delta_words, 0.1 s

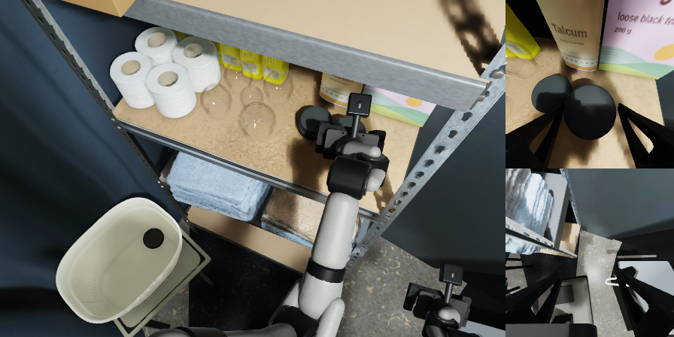R 378 961 137, 15 83 54, 96 0 -28, 89. L 169 686 440, 16 61 77, 98 0 -20, 89. Base. Camera 743, -6 88 46, 100 7 0

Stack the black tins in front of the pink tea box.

R right 0 tipaway 0 close 1 L right 2 up 13 near 9 tipaway 0 open 1
